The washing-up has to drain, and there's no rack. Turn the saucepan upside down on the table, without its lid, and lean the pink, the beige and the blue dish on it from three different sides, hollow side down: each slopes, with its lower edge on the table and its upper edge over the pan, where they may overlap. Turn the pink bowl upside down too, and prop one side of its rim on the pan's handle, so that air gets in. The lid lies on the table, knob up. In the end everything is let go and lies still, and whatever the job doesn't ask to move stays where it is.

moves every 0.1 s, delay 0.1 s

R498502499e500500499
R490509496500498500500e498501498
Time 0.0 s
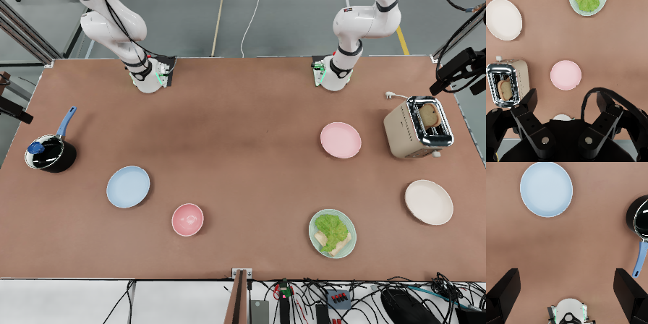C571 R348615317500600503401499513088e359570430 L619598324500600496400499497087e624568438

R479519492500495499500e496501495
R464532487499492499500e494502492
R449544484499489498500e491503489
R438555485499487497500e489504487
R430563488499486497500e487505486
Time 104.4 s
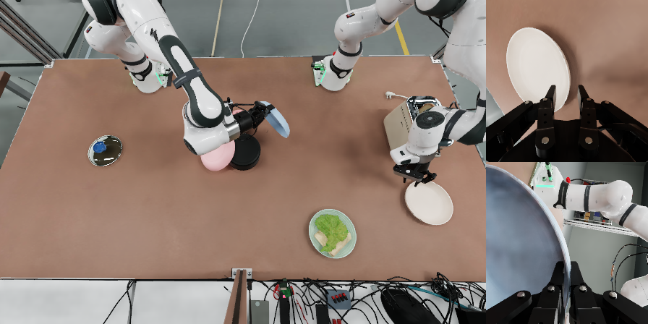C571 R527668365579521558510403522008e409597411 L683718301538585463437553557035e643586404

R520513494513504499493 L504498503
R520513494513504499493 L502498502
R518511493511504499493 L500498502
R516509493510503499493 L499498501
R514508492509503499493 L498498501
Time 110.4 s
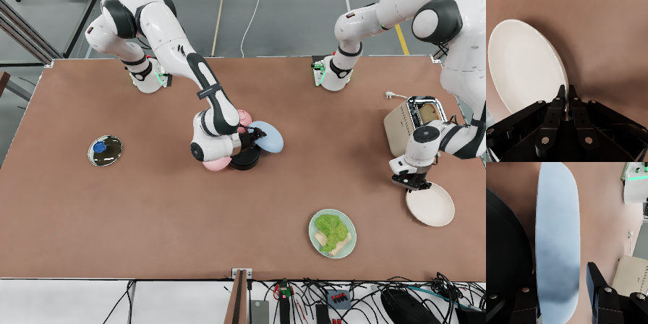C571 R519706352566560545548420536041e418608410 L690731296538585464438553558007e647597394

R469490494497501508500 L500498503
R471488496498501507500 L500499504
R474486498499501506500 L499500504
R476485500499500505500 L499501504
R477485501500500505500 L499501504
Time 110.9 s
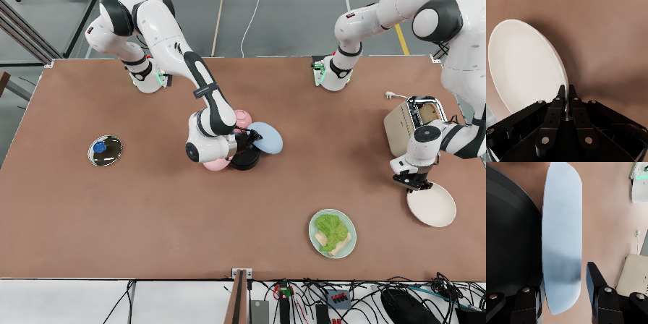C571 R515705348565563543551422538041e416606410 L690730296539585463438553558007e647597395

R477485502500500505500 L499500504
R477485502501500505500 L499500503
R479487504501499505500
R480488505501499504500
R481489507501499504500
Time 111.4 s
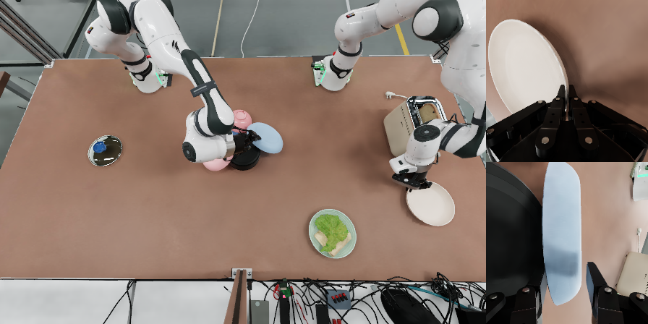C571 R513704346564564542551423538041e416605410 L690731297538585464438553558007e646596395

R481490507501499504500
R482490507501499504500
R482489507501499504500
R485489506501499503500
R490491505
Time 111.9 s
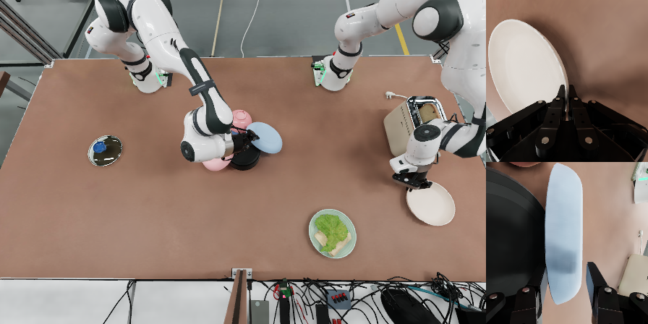C571 R511703347563565543553424538041e415604410 L690731297538585464438553558007e646596395

R495496504
R499501503
R501504501
R502505500
R502504498
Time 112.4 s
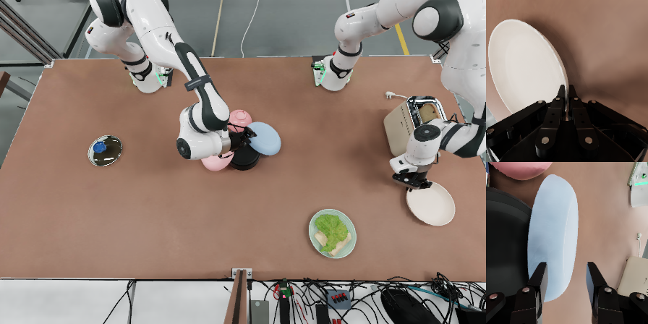C571 R508700349562565544553424537041e413601411 L690731297538585464438553558007e646596395

R502503496
R502503496
R502503496
R502503496
R502503496
R502502497
R503501497
R503500497
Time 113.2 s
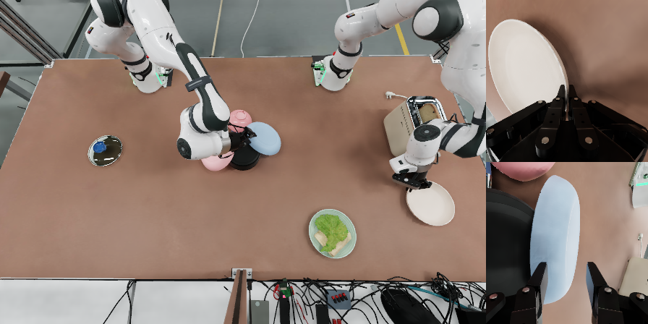C571 R508701348562566544554425538041e413601411 L690731297538585464438553558007e646596395

R502500498
R501500498
hold
hold
hold
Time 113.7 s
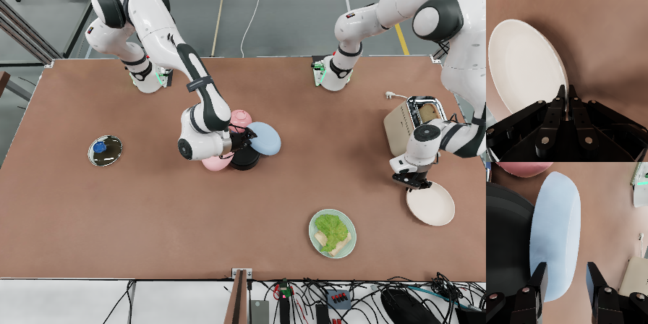C571 R509701348562566543554425538041e413601411 L690731297538585464438553558007e646595396

hold
R495476497500501500507 L499476499
R490453494500501500507 L498451499
R481433490498500501513 L484434501505504497493
R472421492496498501507 L470426508509508494493
R476438498497498500506 L471445513509507494493
R483462505 L478468516506504496493
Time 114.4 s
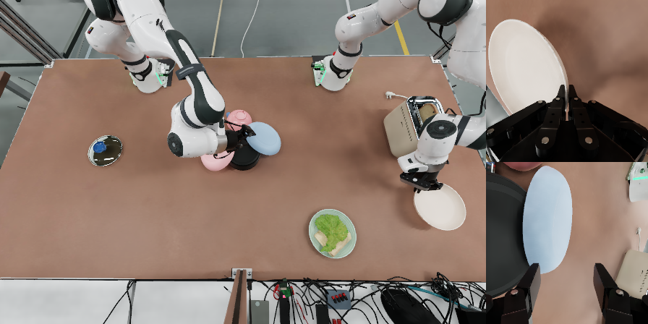C571 R505686341561569540555427541054e410597413 L686715293538585464442552563007e646589402

R490486511 L490489516504500498493
R492501514 L499502513503499500493
R493504514 L502505509503498500493
R494500511 L503503506
R496495507 L502501503
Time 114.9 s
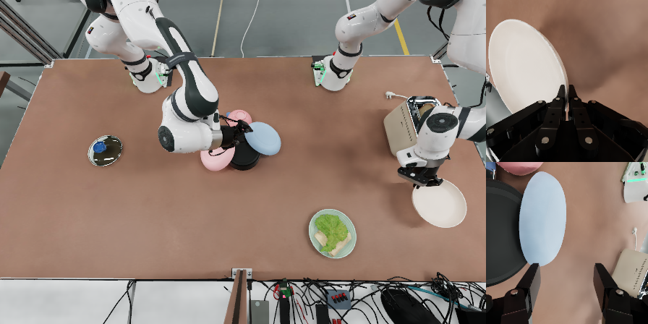C571 R502680342560569540555428541054e407593414 L682709296538586467445550567007e643584408

R497492504
R498493502
R498496500
hold
R500502499 L499498499
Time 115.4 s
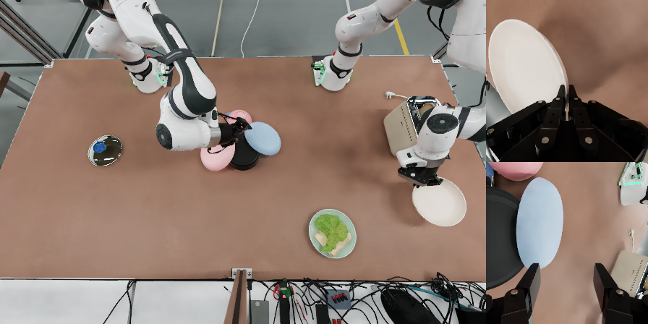C571 R501678344561568541554427541054e406591415 L682710297539586468444550566007e643584408

R501503499 L499498499
R501502499 L499498499
R501502498
R502501498
R502501498
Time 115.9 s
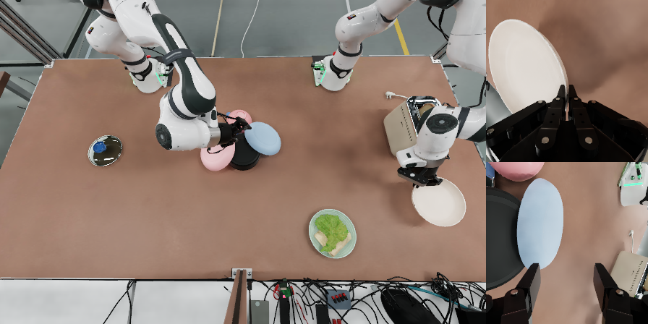C571 R501679344561568541554427542054e406591415 L682710297539586468444550566007e643583408

R502501498
R502501498
R502501498
R502501498
R502501498
R490494494496500501507 L488495501503504498493
R478486489492499503507 L474490501506508496493
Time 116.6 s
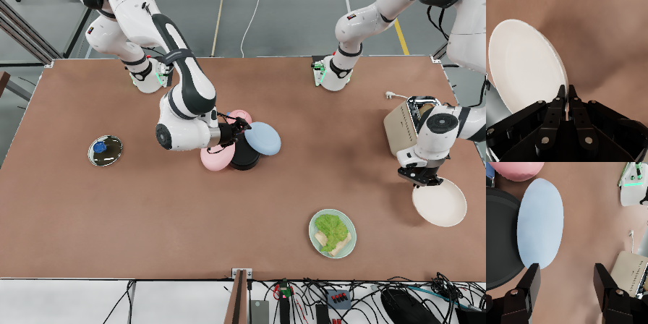C571 R501679344561568541554427542055e405591416 L682709297539586468445550567007e642583408

R467478485489499503506 L462484501509511495493
R472476489490499502500 L465485502507509496493
R467476492490500502507 L465485504507510495493
R461482495489499502507 L467486506508511495493
R455486495488499503506 L464487507509512494493
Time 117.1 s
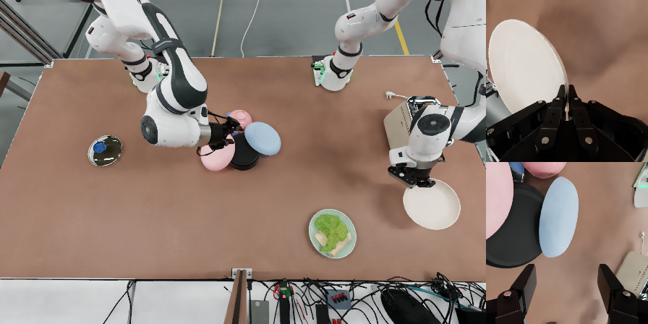C571 R491673337556575534556435551065e402587417 L670704295541586471456547577007e638581410

R463489499491500502500 L471490506507510496493
R461490501492500501506 L470490506507510495493
R458491502492499502506 L470490506507511494493
R453492500491499502506 L467489506508512493493
R462492503493499501500 L472491505506510495493
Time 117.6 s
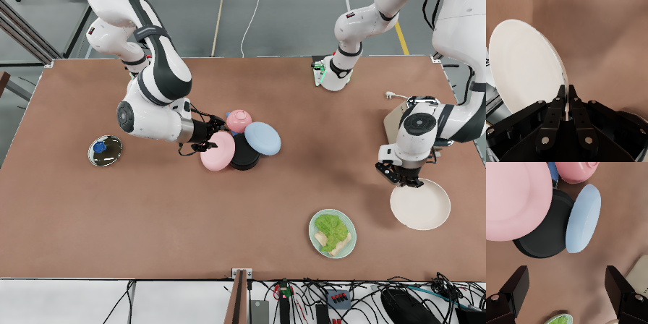C571 R477670333552582525558445560074e395581421 L659700296544586474471541586007e634579412

R461493504493500501507 L472491504506510494493
R458494505493499501507 L473491504506511494493
R454496504493499502506 L470491504506513493493
R463496506495499501500 L476492502505511494493
R462497507495499501507 L475491502505511493493
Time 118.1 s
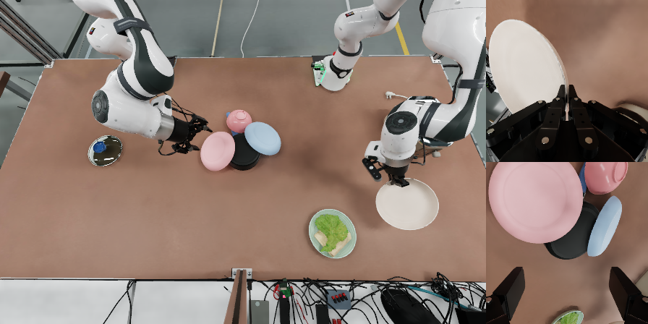C571 R461669330548586519560453565081e387577425 L647697297547585475486535593007e630578413

R460499506495499501507 L476491501505512492493
R455501506495499501506 L473490500505513491493
R464500507496499500500 L479491498503511492493
R478498509497499499500 L473489497503514490493
R491497509 L468487495504518487493
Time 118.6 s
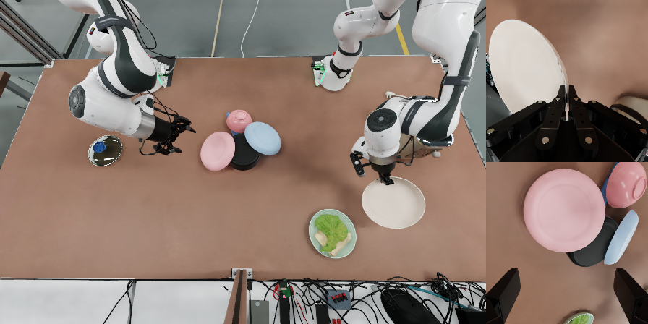C571 R446670328544589515561459568088e380574427 L637695298550583475502528596007e626577414

R498497509 L475489495503515489493
R500498507 L470487494503516488493
R501499507 L468486493504518486493
R500498507 L463485492505521483493
R500498507 L458484490505523482493
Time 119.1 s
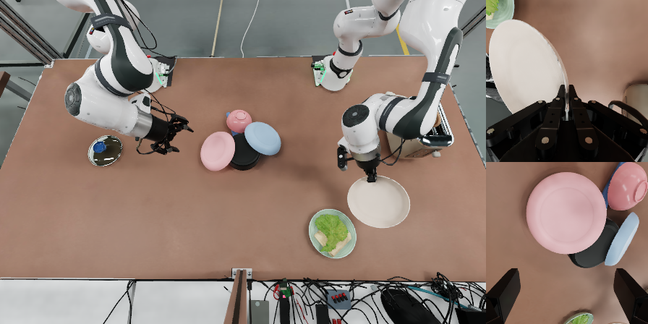C571 R445670329544589514561459568088e378573428 L625691299556578470524519595007e622576415

R500497506 L456484489504523482493
R500497504 L456484488504523481493
R500498502 L457485487504522481493
L457486486504522481493
R501501499 L456488484503522481493
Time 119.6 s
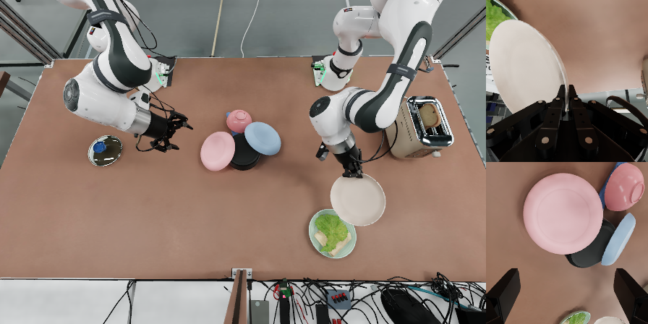C571 R445669331546588514560459569088e376572430 L609685300563567460552502585007e616576416

R501502498 L456490483503522481493
R501502498 L455492482504522481493
R500502497 L454493482504521480493
R499502497 L452493482504521480493
R499502497 L451493482504520480493
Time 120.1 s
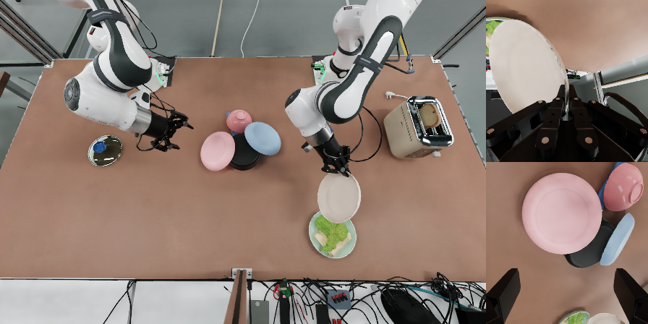C571 R445669331546588514559459569088e375572430 L594679299565554447571482568007e611577416

R499502497 L450494483504520480493
R499502497 L450494483504520479493
R499502497 L449494483504520479493
R500502497 L448495484504520479493
R500501498 L447495485504519479493
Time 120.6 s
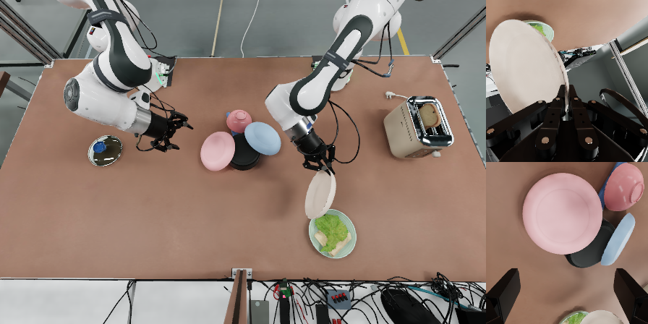C571 R445669331546588514560459569088e376572430 L578674298563541434577457547007e605580414

R501500498 L447496485504519479493
R501499498 L446497486504518478493
R501498498 L445498486504518478493
R501498498 L444499487504518478493
R501499499 L443500488504517478493
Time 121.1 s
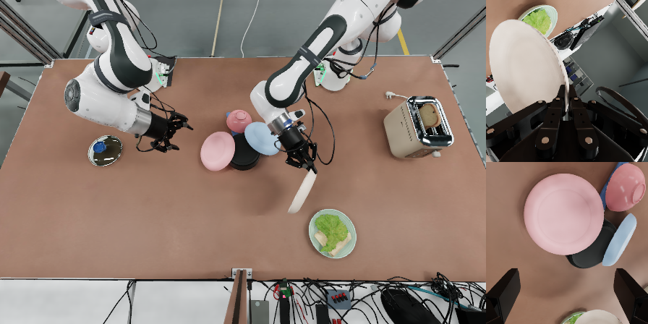C571 R445669331545588513560459569088e376572429 L560670297557529423570433526007e599582412

L443501489504517478493
L442502490504517478493
L442504490505516477493
L442506491505516477493
L441507491505515477493
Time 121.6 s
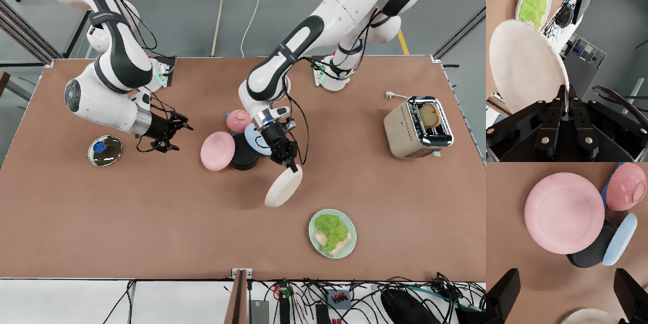C571 R445669330545588513560459569088e376572429 L542668298547520414551414508007e593586411

L441509492505515477493
L456509491503511484493
L459511491503510485493
L462511490503509485493
L462510490503509485493
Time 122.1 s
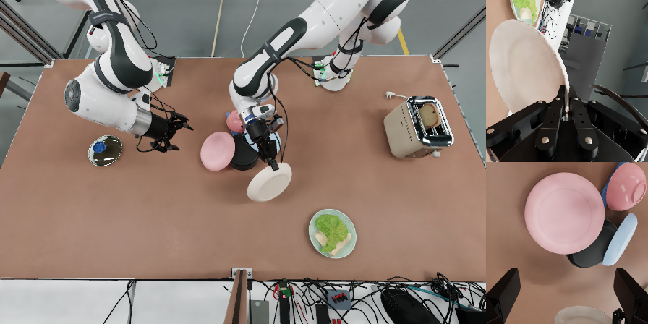C571 R445669330545588513560459569088e376572429 L526668299538516409528404495007e587590410

L469510490501507490493
L471510490501506492493
L474510490501506492493
L475510490501506492493
L476510490500506493493
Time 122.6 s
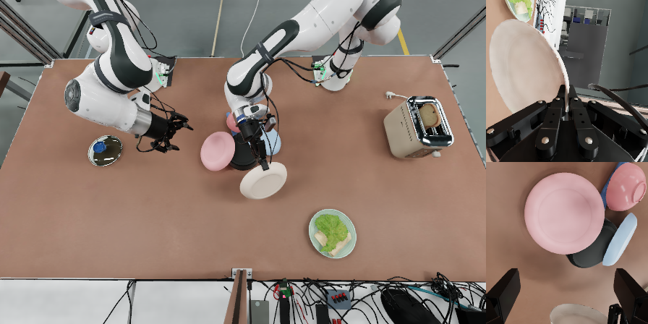C571 R445669330545588513560459569088e376572429 L518669300534515407514402490007e584593409

L478510490500505494493
L479510490500505495493
L479510490500505495493
L479510490500505495493
L481510490500504496493
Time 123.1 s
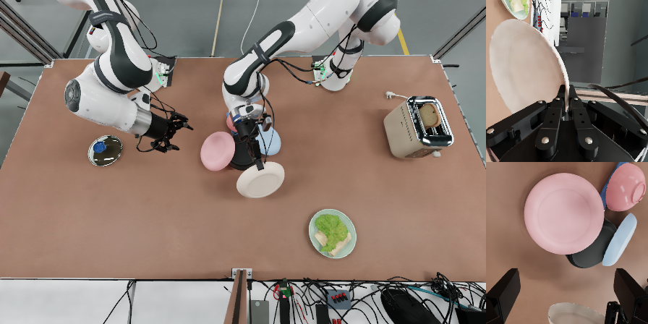C571 R445669331545588514560459569088e376572429 L514669300532514406507401488007e582594409

L484510490500504498493
L486509490499503499493
L488509489499503500493
L489508489
L489508489
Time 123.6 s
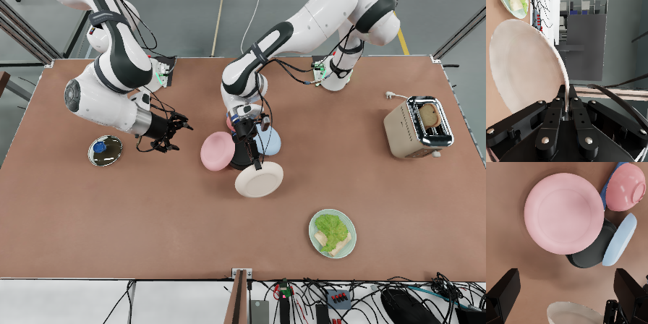C571 R445669331545588514560459569088e376572429 L512670300531514406504401487007e582595409

L490509491
L493508493
L495505496
L498501498
hold
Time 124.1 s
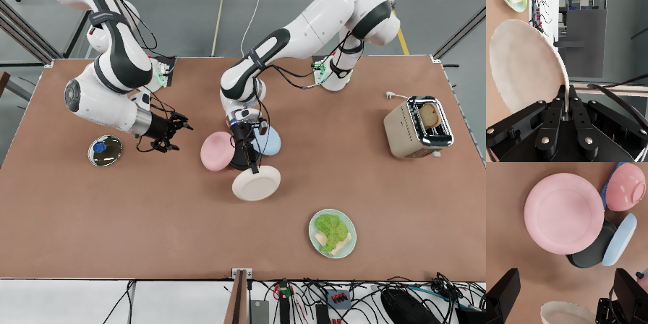C571 R445669331545588514560459569088e376572429 L510673297529513405503401488007e580598407

L501497501
L502498501
L502498502
L502498502
L502498502
L502498502
L502498502
L502498502
L502499502
L502499502
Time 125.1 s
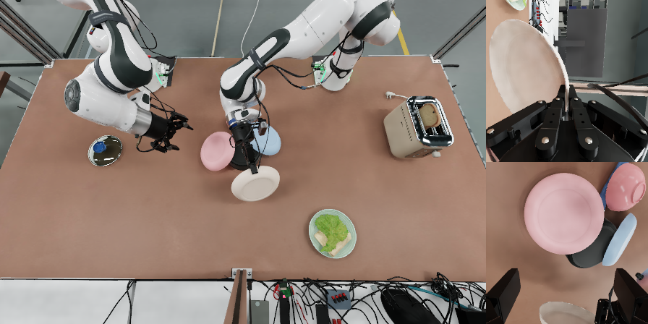C571 R445669331545588514560459569088e376572429 L509672297529513405504401488007e580598407

L503500502
L503501502
L503501502
L502501501
hold
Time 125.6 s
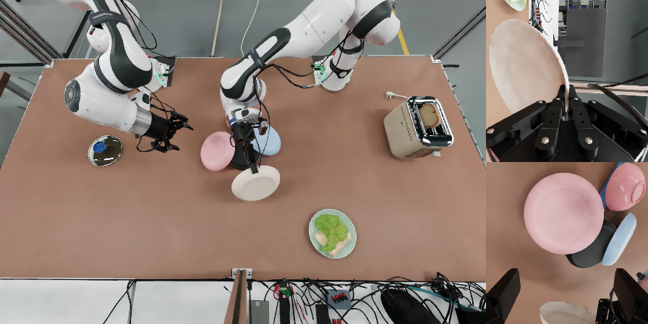C571 R445669331545588514560459569088e376572429 L510672297529513405504401488007e580598407

hold
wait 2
L501516500502500501493
L501531500503500501493
L502534499503499501493
L501537498
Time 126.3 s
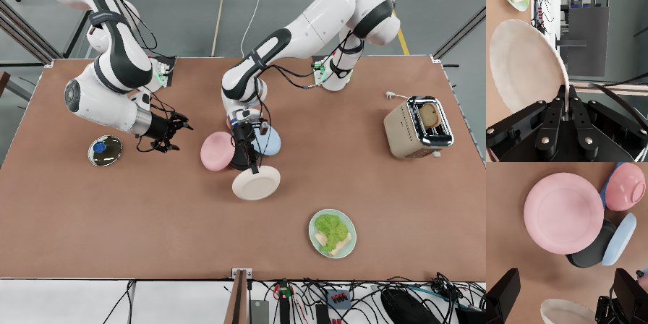C571 R445669331545588514560459569088e376572429 L510675298528515405503401486007e581598407

L499538497
L498535497
L496530496
L494522495
L492516494
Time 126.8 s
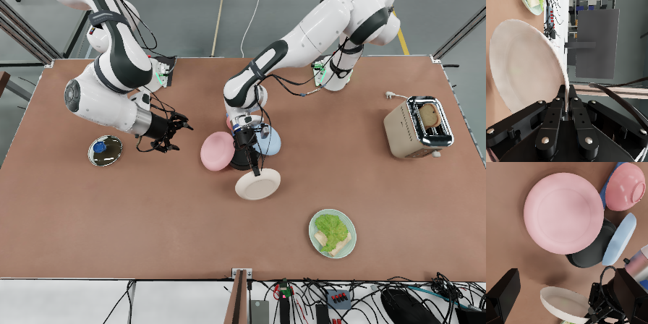C571 R445669331545588514560459569088e376572429 L512686299529518406504402482007e579601404

L491511494
L491508494
L490506494
L490505494
L490505493
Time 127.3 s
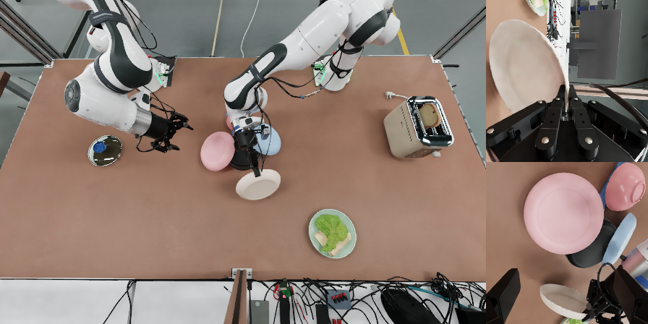C571 R445669331545588514560459569088e376572429 L513688299529518406504402482007e579602404

L490505493
L488506499502500502514
L488506505508500504513
L488508513513499505521
L491511520517498506512
L493515526521498505514
